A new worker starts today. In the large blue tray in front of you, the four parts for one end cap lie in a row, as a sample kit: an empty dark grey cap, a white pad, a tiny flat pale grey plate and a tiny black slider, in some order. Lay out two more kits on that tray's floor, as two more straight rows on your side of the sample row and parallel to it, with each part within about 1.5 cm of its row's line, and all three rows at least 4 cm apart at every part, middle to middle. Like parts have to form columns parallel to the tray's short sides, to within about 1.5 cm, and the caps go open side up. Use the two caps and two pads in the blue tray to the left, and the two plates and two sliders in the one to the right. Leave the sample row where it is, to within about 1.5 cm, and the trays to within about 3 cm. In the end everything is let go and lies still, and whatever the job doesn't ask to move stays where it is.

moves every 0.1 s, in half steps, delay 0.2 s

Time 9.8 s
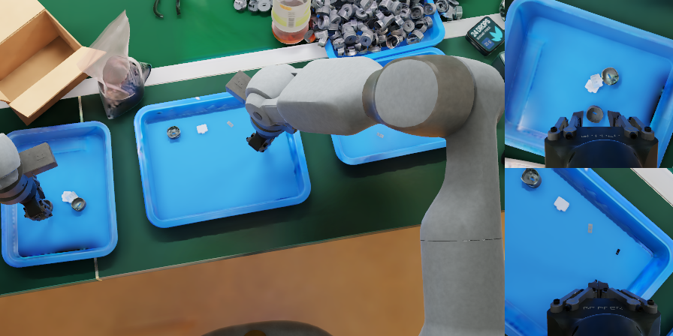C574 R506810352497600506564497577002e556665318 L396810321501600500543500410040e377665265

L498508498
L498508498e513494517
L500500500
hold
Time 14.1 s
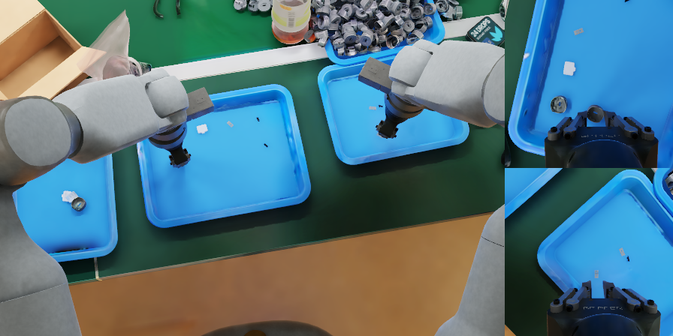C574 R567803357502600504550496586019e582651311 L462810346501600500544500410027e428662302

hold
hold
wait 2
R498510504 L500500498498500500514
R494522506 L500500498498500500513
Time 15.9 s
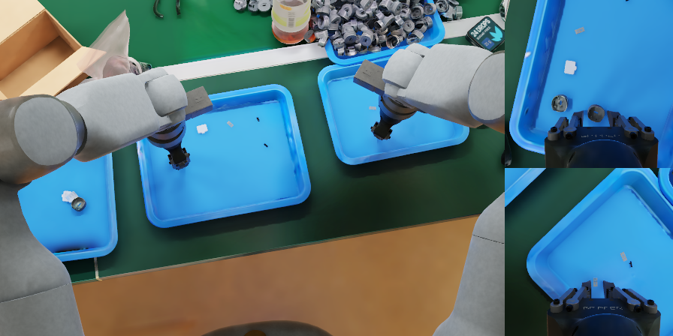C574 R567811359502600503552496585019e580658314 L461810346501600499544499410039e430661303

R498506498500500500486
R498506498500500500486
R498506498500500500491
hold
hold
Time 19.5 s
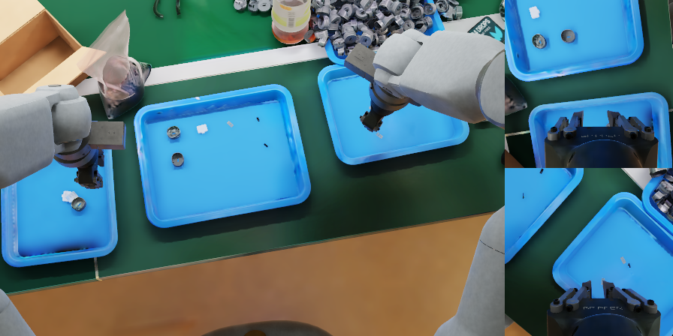C574 R560795357501600504561496579018e579644309 L424793330500600500499500400039e411640285

R524532501500508498500e487522513 L444544469498526500500
R512526503 L469540484500520500500
R510522503500504498500 L481534491500512500500
R504512502 L494518498
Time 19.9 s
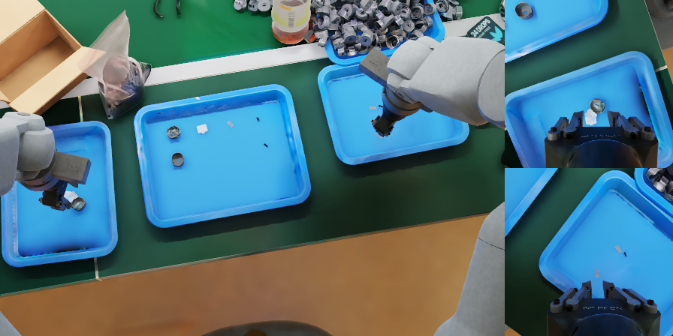C574 R566801356502600503565496576018e579648310 L412799323500600499480499402039e404642283

R504506502 L496506500
L496500502
hold
hold
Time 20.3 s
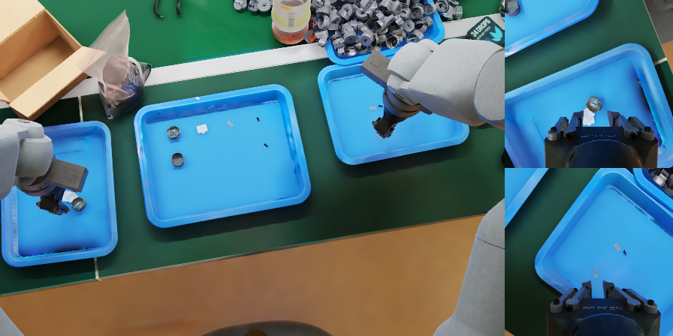C574 R567803357502600503566496575018e579650311 L410804322500600499475499403039e404645284

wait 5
R496508502
R494514504
R492524504
R492530505
R492530504
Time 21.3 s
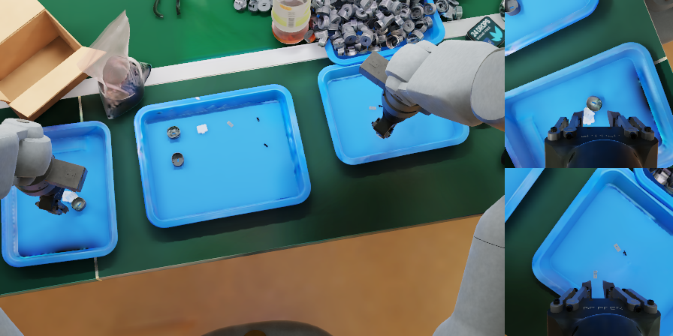C574 R567805357503600503566496575018e579652312 L410804322500600499475499403039e403645284

R494526504
R496518504
R496514504
R496508502
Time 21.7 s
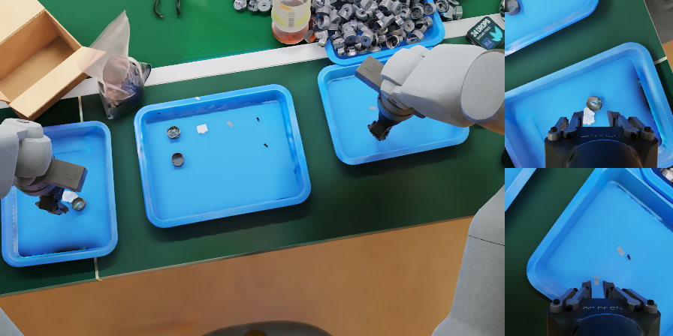C574 R566811358503600503566496575018e578656314 L410804322500600499475499403039e403645284

R496506500
R496506498
R496506498
R496506498
R496506498
R496506498
R496506498
R496506498500498502487
R496506500500498502487
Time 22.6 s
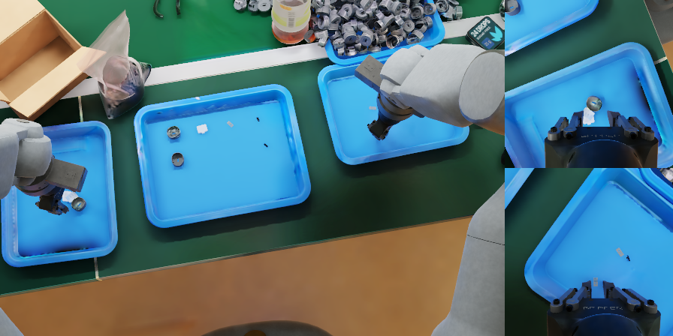C574 R566811358503600503567495574019e577657314 L410804322500600499475499403039e403645284

R498506498500500500491
R500504500
R502504500
R502504498
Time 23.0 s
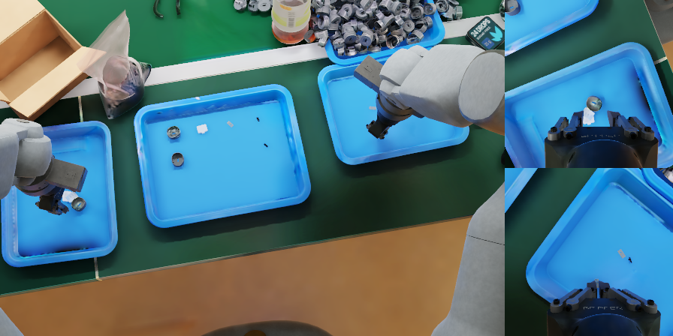C574 R566811358502600503566496575005e577657314 L410804322500600499475499403039e403645284

R500504498500500500506
R500504498
R502504498
R502504498
R498486498
R494470498
R464440496502498502500
R438422494
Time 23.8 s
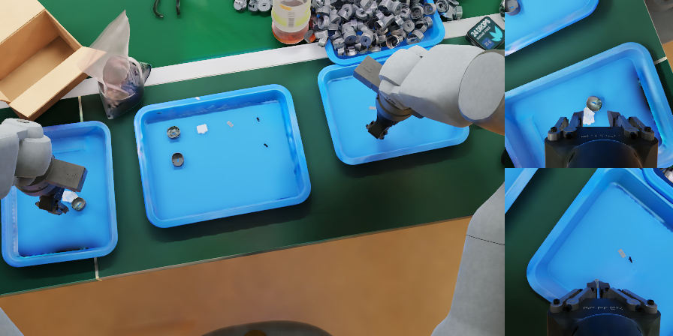C574 R565810358503600503566496575005e577656314 L410804322500600499475499403039e403645284

R396426492504498504500
R372438488504498506500
R357460481504496506500
R357472483504496504500
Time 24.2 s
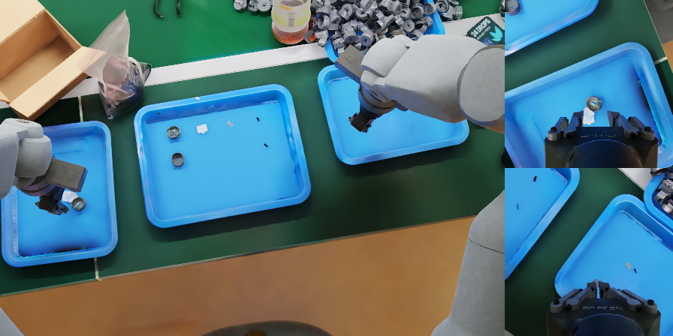C574 R552797357501600505567496574005e573646311 L410804322500600499475499403039e403645284

R355488479502496504500e459512510
R355498481504496504500e463526514
R355518479504496506500
R357528479502496506500
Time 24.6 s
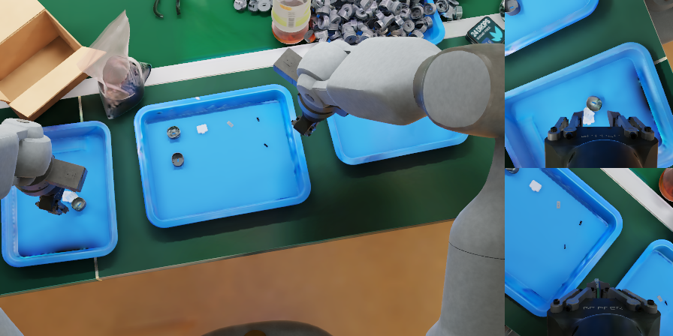C574 R524793354498600508566495575005e563645311 L410804322500600499475499403039e403645284

R381542485502496504500e458568524
R400550492504496504500e476580527
R433558488
R452558491502500504500
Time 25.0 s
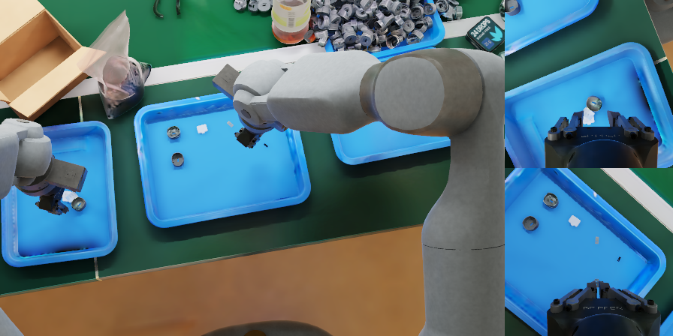C574 R499799351495599511564495577005e554655315 L410804322500600499475499403039e403645284

R474546498e507558512
R488534497e521552511
R494516498
R496506500
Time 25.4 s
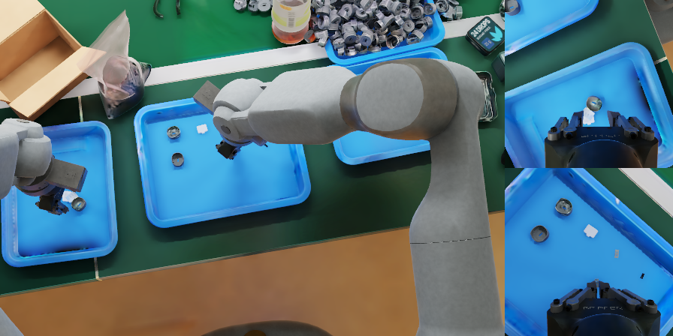C574 R491809350494599512563495577005e551667318 L410804322500600499475499403039e403645284

hold
hold
hold
hold
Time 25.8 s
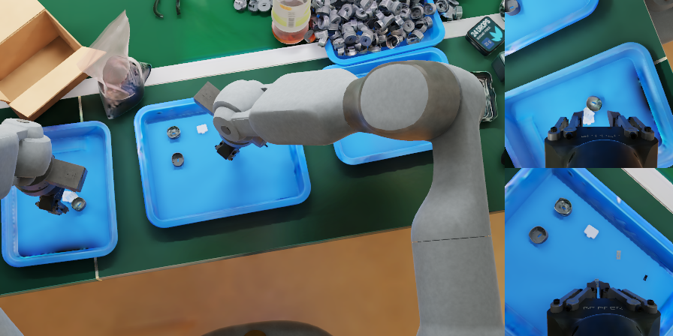C574 R490811350493599512564495577005e553670319 L410804322500600499475499403039e404645284

R500498498500498502515 L506506498500510500500
R500500498500498502515 L512514497500518500500
R500500498500500500511 L514524495500524500500
Re516512503 L512530495500526500500
Re518514503 L506524496500514500500
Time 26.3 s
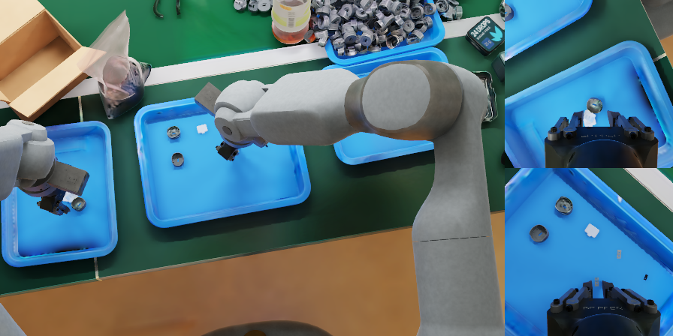C574 R490811350493599511563496577017e554670319 L410805322500600500467500406039e404646285

L502518498
L500508502
hold
L502498504
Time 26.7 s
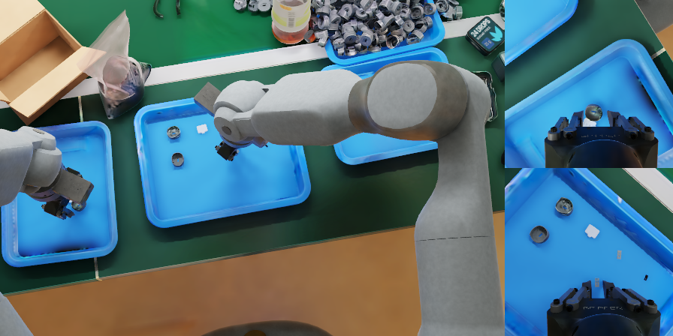C574 R490810350493599512564496577018e555671319 L412810321500600500459500409039e406649288

hold
hold
hold
L502500502500500500477
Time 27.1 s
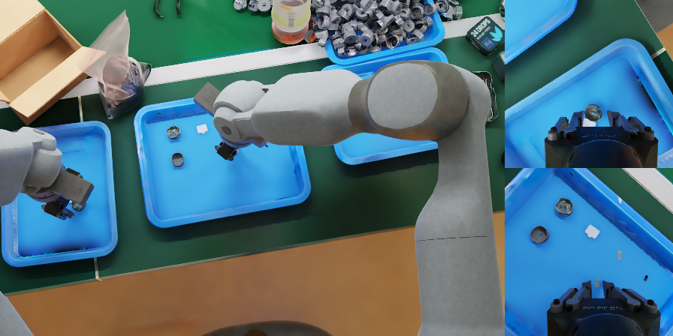C574 R490810350493599512563495577018e555671319 L411810321500600500459500409039e406649288

L502500502500500500477
L500500500500500500483
L500500498500500502490
L500500500500500502490
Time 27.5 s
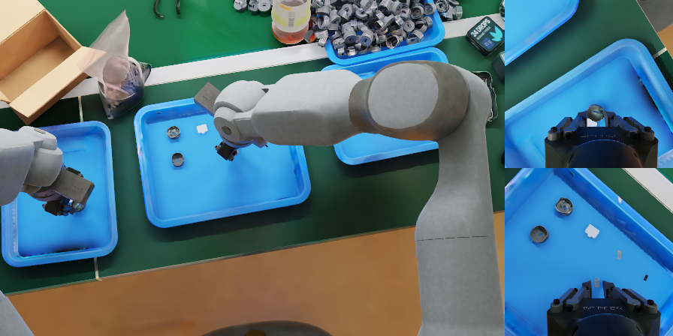C574 R490810350493599512563495577018e555672319 L412810322500600500459500409027e406649288

L502500498498500500490
hold
hold
hold
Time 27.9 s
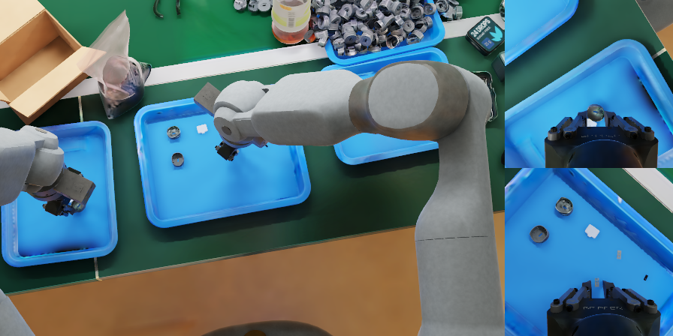C574 R490810350493599512563495577018e556671319 L412810322499600499459499409027e406649288

hold
R502482502 L500488500
R506466502500496500500 L502474500
R531440514500490500500 L516450505
R557426522500486498500 L528434506
R594430536500484496500 L559430512
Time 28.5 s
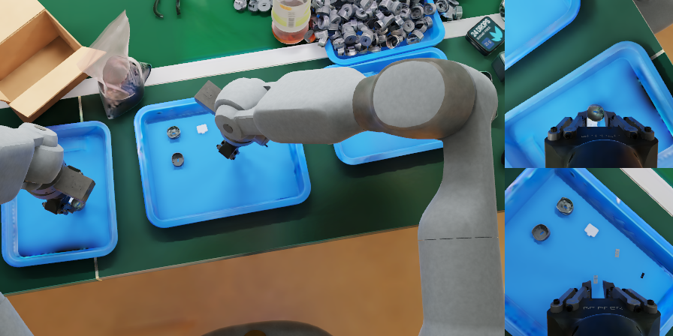C574 R492807350493599511561496579018e558668319 L413807322500600499459499409027e407647287

R616444539498480496500 L587434517e521458485
R634464542496480496500e551440477 L611452519e526476500
R636474542498482494500e534444476 L615468521
R639486547500480494500 L619492519
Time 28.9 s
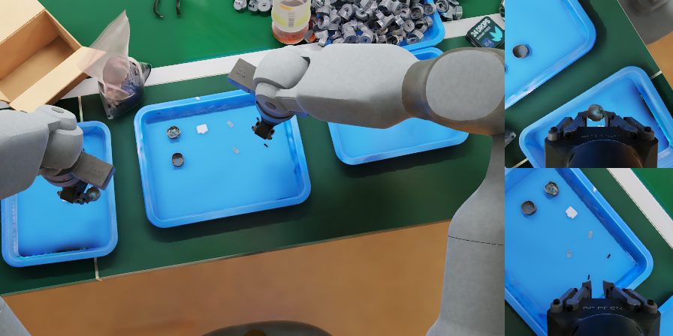C574 R510795356494599509549496587018e570657316 L425794324499600499460499409027e411639285

R639494549498480494500 L617510519
R637506546498482494500e527494492 L603528516e529546542
R631510548498482496500e522502495 L591538520e518558539
R618520541498480494500 L571550514
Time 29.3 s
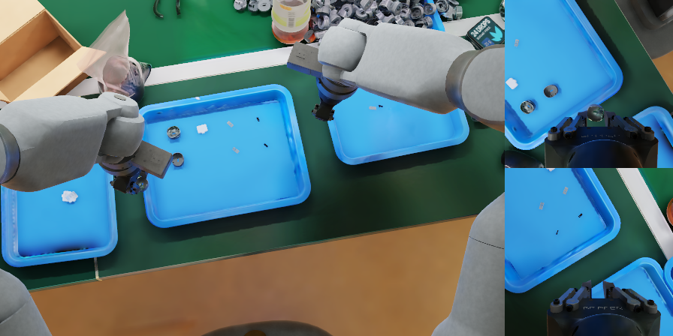C574 R537793364496600506534495594018e577651312 L449793328499600499459499409027e420640291

R604526536498480494500 L557554514
R575536523498482496500 L531552510e503560524
R563538522498486496500 L518548507e487558517
R533534510498490498500 L506536504
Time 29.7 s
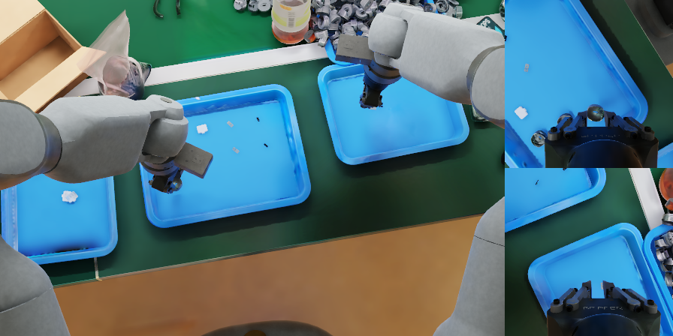C574 R558797371499600505519496598018e580654313 L462803330499600499458499409027e425651298

R518528507e514530505 L504526504
R506514502e514518501 L500512506
R502504502 L500504502e490510499
Le488506497
